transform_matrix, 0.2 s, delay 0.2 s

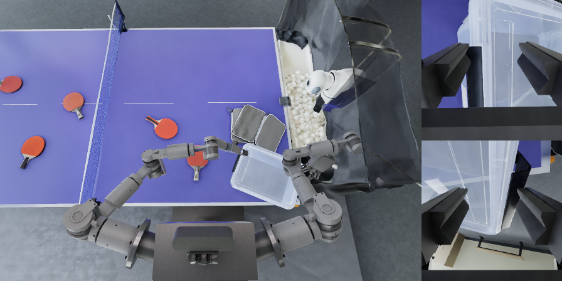R 249 -552 209, -44 43 -79, -37 -89 -27, 49. L 403 -211 215, 5 -55 -84, -34 -80 50, 50. Camera 43 -22 1448, 34 0 -94, -1 -100 0
right matrix: 0.814 -0.373 -0.444 0.249 -0.174 -0.888 0.426 -0.552 -0.553 -0.270 -0.788 0.209; gripper: 0.049
left matrix: 0.939 -0.339 0.050 0.403 -0.258 -0.796 -0.548 -0.211 0.226 0.501 -0.835 0.215; gripper: 0.050

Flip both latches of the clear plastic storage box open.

right matrix: 0.811 -0.374 -0.449 0.239 -0.174 -0.888 0.425 -0.575 -0.558 -0.267 -0.786 0.196; gripper: 0.050
left matrix: 0.942 -0.331 0.055 0.412 -0.249 -0.799 -0.548 -0.191 0.225 0.502 -0.835 0.195
